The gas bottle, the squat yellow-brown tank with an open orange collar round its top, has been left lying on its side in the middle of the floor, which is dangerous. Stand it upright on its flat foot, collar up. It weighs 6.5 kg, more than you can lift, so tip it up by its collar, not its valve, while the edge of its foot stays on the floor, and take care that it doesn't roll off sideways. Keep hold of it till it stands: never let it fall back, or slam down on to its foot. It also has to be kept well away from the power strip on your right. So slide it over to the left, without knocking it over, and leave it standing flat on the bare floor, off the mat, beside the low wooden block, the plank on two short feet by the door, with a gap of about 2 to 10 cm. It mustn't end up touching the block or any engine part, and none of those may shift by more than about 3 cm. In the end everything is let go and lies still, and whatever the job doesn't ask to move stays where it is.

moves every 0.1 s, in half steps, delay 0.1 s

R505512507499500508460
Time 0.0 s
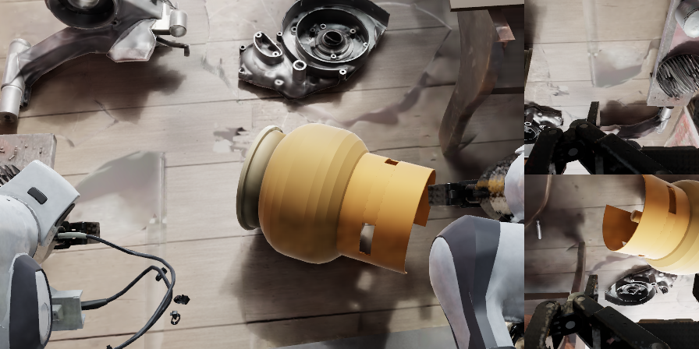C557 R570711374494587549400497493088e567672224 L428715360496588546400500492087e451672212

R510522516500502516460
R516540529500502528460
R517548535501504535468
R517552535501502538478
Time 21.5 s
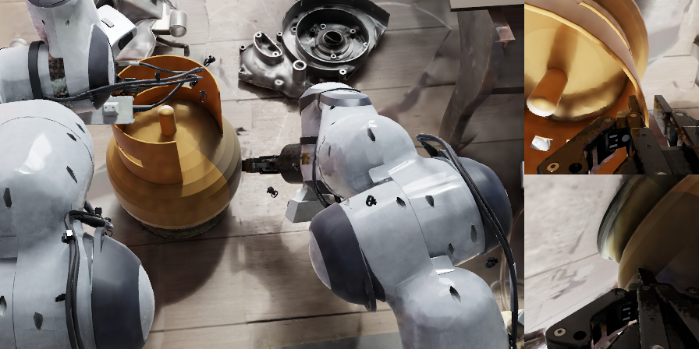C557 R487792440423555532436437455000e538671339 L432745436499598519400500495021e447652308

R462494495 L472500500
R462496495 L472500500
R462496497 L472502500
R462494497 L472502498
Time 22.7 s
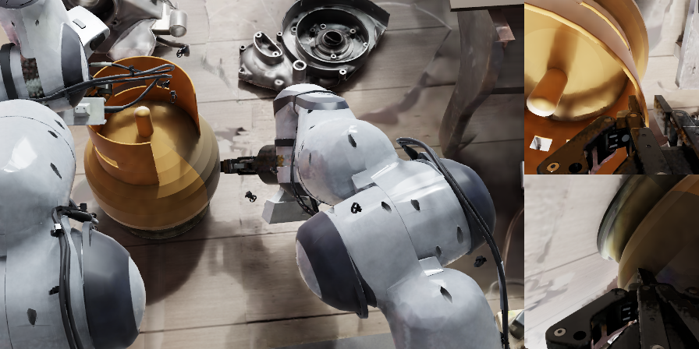C557 R477792439423555532437437455000e535672339 L422745436499598519400501495021e445653309

R468494496 L478500499
R466494495 L476500499
R468494496 L478500499
R472496496 L482500499
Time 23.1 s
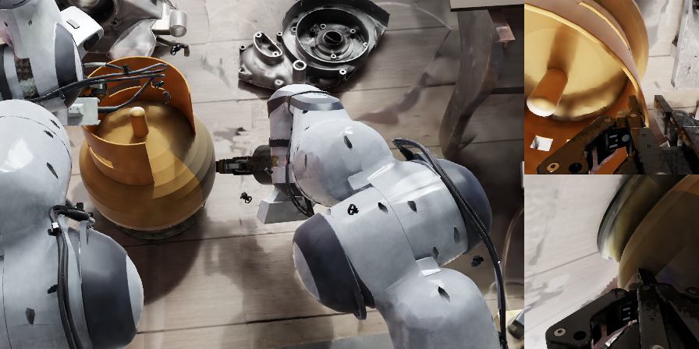C557 R475792439423555532436437455000e534672339 L420745436500598519400501495021e445653309

R478496495 L488500500
R480496495 L490500501
R480496495 L492500501
R480496495 L492500501
R480496495 L492500501
R480496495 L492500501
R480496495 L492500501
R500490498 L502498500502500500512
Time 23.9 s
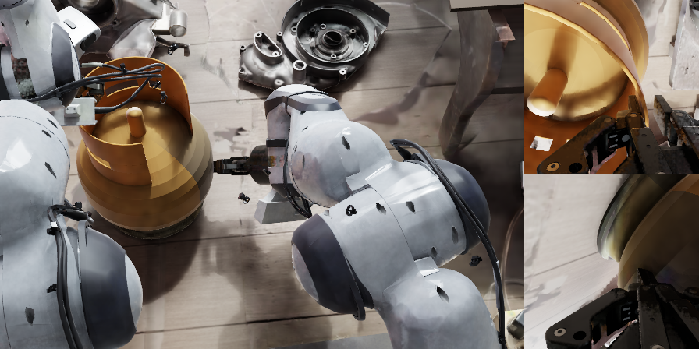C557 R474792439423555532436437455000e534672338 L419745436499598519400501495021e445653309

R518486499 L512494500502500500512
R546474500 L512474500500500500522
R568472501 L508456497500500502514
R561474498 L500454498500500502513
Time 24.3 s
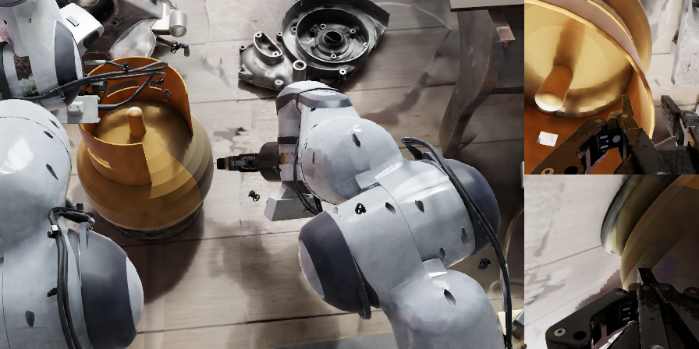C557 R480789440422554532437437455001e536670337 L420742436499598520400500495038e445652308

R559464498500500500540 L506436497500500500540
R565452499498500500540 L514416500498500500540
R570432502498500500540 L536396487498500500537
R569428499500498500540 L552402475498500500528
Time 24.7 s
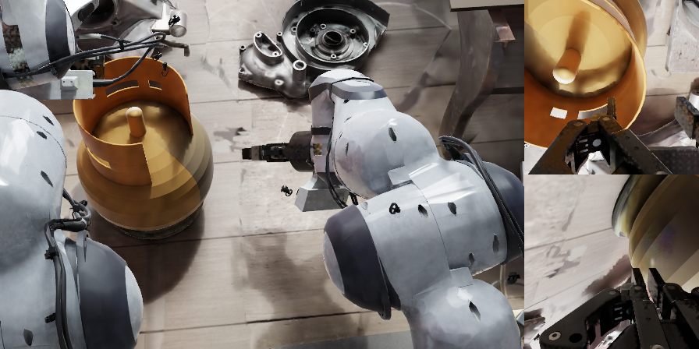C557 R493780440423554533437437455016e543664334 L422727436499598520400500495064e445651305

R545444498500498500540 L561434470500500500518
R529458496498498500540 L558452472500500500509
R512482498498498500540 L532482484
R504494499498498500540 L511496493
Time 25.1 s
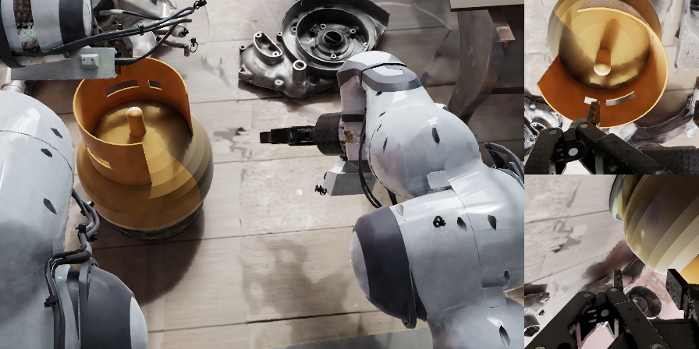C557 R502769441422554532437437454050e549659329 L433713431500598520400501495087e447649298

R498502498498500500534 L494506499
R500504498500500500525
R500502500500500500516
R500502500500500500508
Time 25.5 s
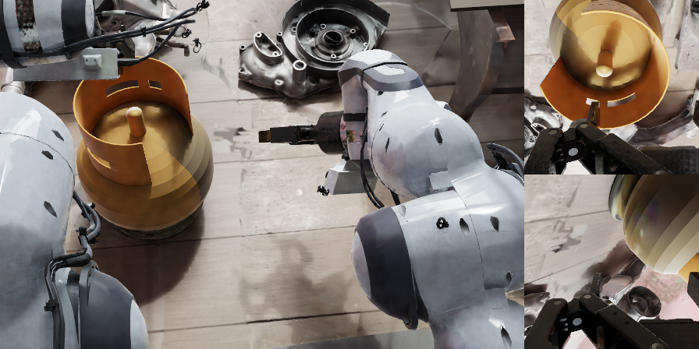C557 R503769440422554532437437455084e549659328 L433713430499598520400500495087e447648298

hold
hold
hold
hold
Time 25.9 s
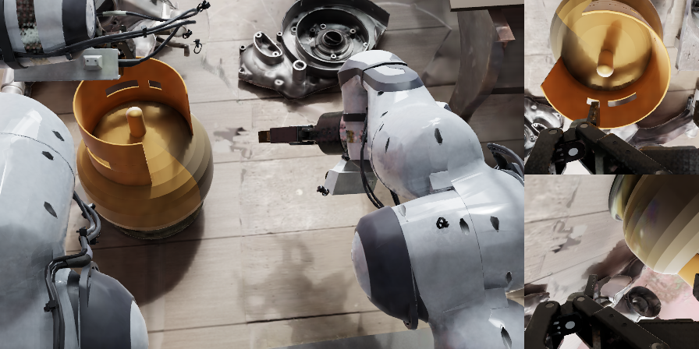C557 R503769440422554532437437455088e549659328 L434713430499598520400500495087e447648297

hold
hold
hold
hold
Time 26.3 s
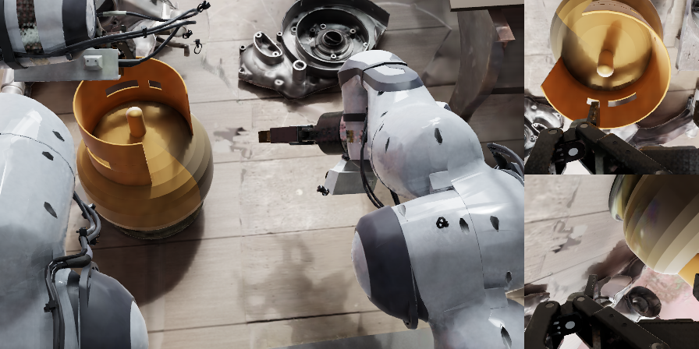C557 R503769440422554532437437455088e549659328 L434713430499598520400500495087e447648297

hold
hold
hold
hold
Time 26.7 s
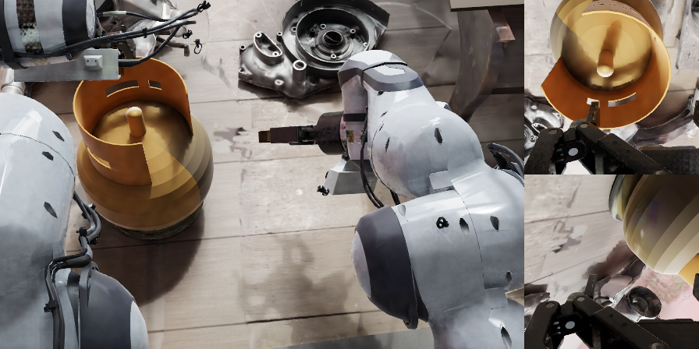C557 R503769440422554532437437455088e549659328 L434713430499598520400500495087e447648297

hold
hold
hold
hold
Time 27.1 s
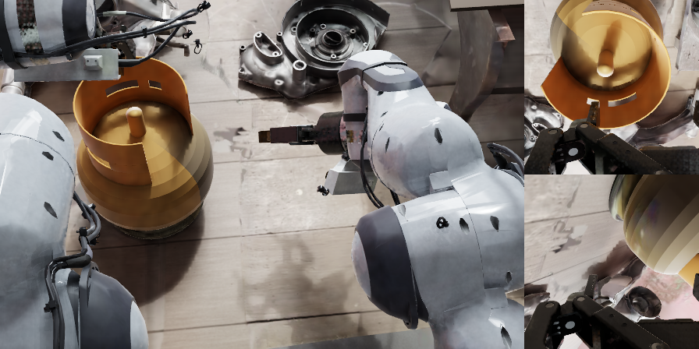C557 R503769440422554532437437455088e549659328 L434713430499598520400500495087e447648297

done
